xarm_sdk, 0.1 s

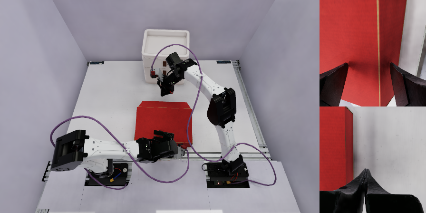R 385 25 136, -8 69 -72, 98 -7 -17, 0. L 145 31 76, 58 -36 -73, -76 8 -64, 71. Camera -117 27 853, 51 1 -86, 0 -100 -2
right.set_servo_cartesian([384.9, 24.9, 135.7, -166.5, -42.7, 76.8])
right.set_gripper_position(0)
left.set_servo_cartesian([145.5, 31.2, 76.1, -138.6, -13.0, -107.5])
left.set_gripper_position(734)

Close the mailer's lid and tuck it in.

right.set_servo_cartesian([363.4, 33.3, 126.8, -166.9, -43.2, 78.1])
left.set_servo_cartesian([145.7, 29.4, 77.8, -138.5, -13.8, -107.2])
left.set_gripper_position(731)
